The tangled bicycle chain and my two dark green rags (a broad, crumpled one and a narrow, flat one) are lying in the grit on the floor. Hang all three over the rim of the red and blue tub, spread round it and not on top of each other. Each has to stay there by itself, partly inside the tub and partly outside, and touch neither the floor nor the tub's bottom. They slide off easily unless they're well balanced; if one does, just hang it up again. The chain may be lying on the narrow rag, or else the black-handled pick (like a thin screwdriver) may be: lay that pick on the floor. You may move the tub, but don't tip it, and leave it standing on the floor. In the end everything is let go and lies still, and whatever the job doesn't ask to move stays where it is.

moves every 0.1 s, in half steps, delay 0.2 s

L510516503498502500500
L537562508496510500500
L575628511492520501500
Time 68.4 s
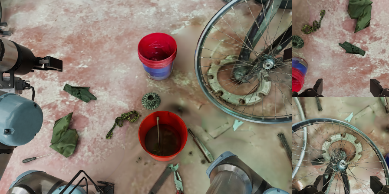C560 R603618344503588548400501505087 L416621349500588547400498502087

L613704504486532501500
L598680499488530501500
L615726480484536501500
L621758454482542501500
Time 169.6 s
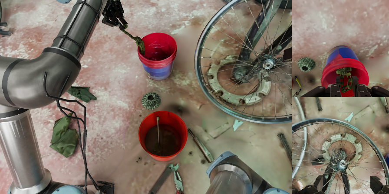C560 R603618344503588548400501505087 L466653432549586489538490592025

L492512503
L492512503
L494510500
L494508500
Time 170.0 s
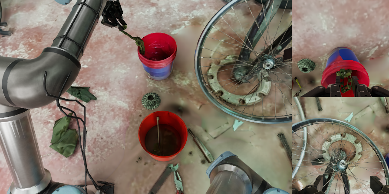C560 R603618344503588548400501505087 L465654432549586489538490592025

L496508500
L496508500
L496508500
L496508500
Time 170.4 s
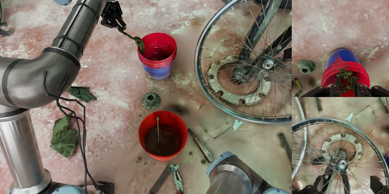C560 R603618344503588548400501505087 L465655432549586489538490592025

L494508502
L494508502
L494508502
L496506500
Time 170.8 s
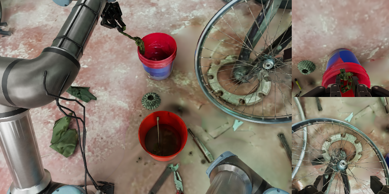C560 R603618344503588548400501505087 L464656432549586489538490592025

L498504500
hold
hold
hold
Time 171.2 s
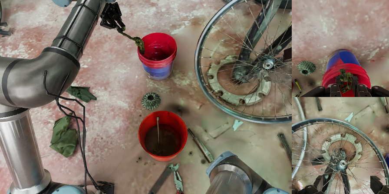C560 R603618344503588548400501505087 L463657432549586489538490592025

L494504502
L488506503
L484506503
L484508503
L484510503
L486510503
L488512503
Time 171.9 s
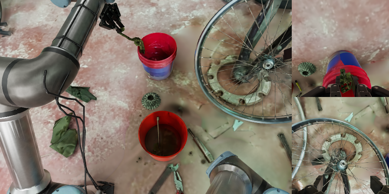C560 R603618344503588548400501505087 L462658433549586489538491592025

L490512503
L492512503
L494512502
L494510502
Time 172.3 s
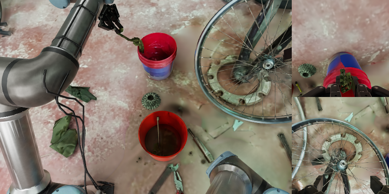C560 R603618344503588548400501505087 L460659433549586489538491592025

L494510502
L496510500
L496508500
L496508500
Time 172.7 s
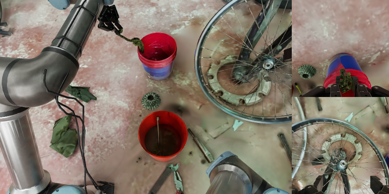C560 R603618344503588548400501505087 L460661433549586489538491592025

L496506500
L496506500
L496508500
L496508500
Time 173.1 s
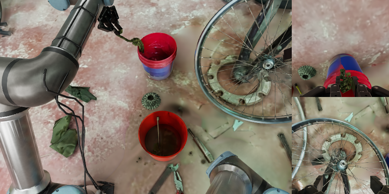C560 R603618344503588548400501505087 L459662433549586489538491592025

L498508502
L498508502
L498508502
L498506500
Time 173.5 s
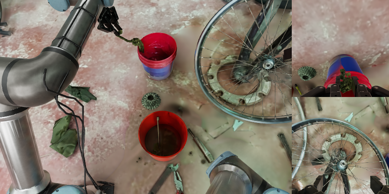C560 R603618344503588548400501505087 L459662433549586489538491592025

L498504500
hold
hold
hold
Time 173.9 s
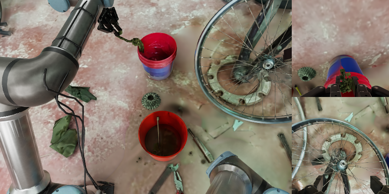C560 R603618344503588548400501505087 L458663433549586489538491592025

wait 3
L508508497
L518516495
L524520494
L530526494500500502490
L532526492
L530526492
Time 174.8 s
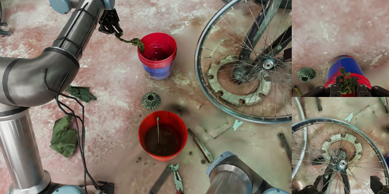C560 R603618344503588548400501505087 L459665433549586488538491592025

L528526492
L526526494
L522524495
L520522497
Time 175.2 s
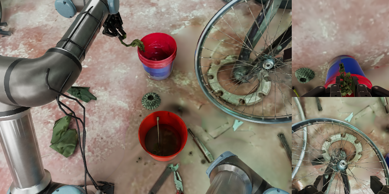C560 R603618344503588548400501505087 L463669432548587488538491592025

L516522497
L512520497
L510520497
L510520497
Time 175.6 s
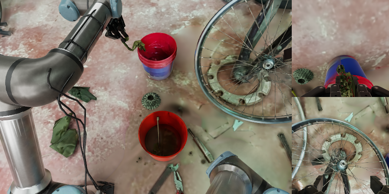C560 R603618344503588548400501505087 L465673432548587489538491592025

L508518497
L508518497
L506514498
L506514498
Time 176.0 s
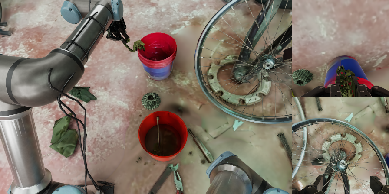C560 R603618344503588548400501505087 L466675432548587489538491592025

L506512500
L504512500
L504512500
L504510500
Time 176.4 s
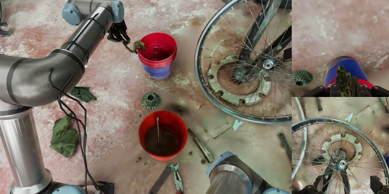C560 R603618344503588548400501505087 L466677432548587489538491592025

L504510500
L504508500
L504508500
L504508498
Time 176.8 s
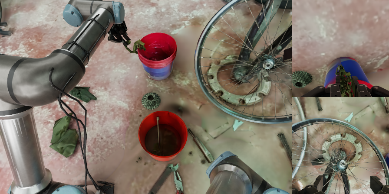C560 R603618344503588548400501505087 L466678432548587489538491592025

L504508498
L504508498
L504508500
L504508500
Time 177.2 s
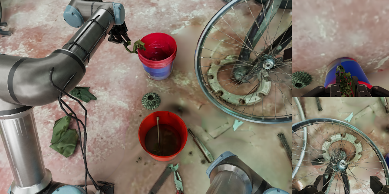C560 R603618344503588548400501505087 L466679431548587489538491592025

L504508500
L502508500
L502506500
L502504500
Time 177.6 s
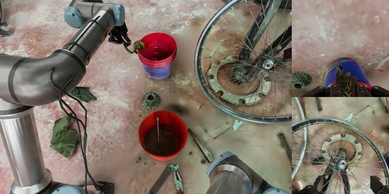C560 R603618344503588548400501505087 L467680431548587489538491592025

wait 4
L504510498
L504518498
L504526498
L502528500
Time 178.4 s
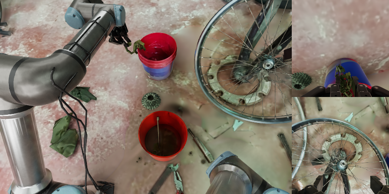C560 R603618344503588548400501505087 L467681431548587489538491592025

L502528500
L502526500
L502526500
L502524500
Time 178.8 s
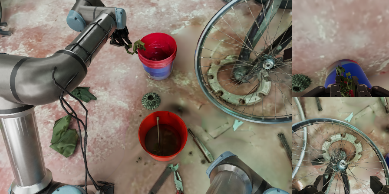C560 R603618344503588548400501505087 L467684431548587489538491592025

L502522500
L502520500
L500516500
L500514500
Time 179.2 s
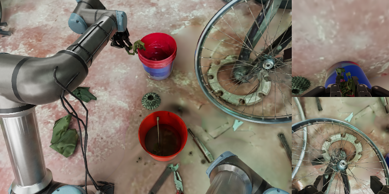C560 R603618344503588548400501505087 L468687431548587489538491592025

L500512500
L500512500
L500512500
L500510500
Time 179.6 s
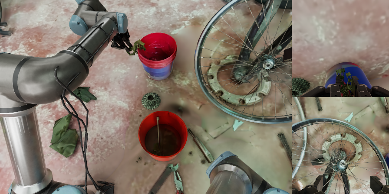C560 R603618344503588548400501505087 L468689431548587489538491592025

L500510500
L500508500
L502508500
L502508500
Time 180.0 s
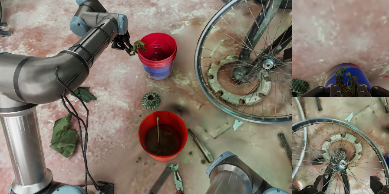C560 R603618344503588548400501505087 L468690431548587489538491592025

L502508500
L500508500500502498490
L500508500
L500508500
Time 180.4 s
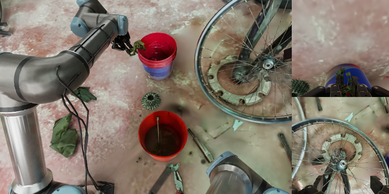C560 R603618344503588548400501505087 L468691431548587489538491592025

L500508500
L498508500
L498506500
hold
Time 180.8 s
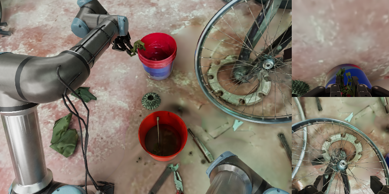C560 R603618344503588548400501505087 L468692431549587488539491592025

hold
hold
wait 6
L500498500500500500517
L500498500500500500517
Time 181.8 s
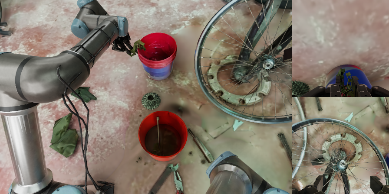C560 R603618344503588548400501505087 L468693431549586488539491592025

L500498500500500500517
L500500500500500500517
L500498500500500500517
hold
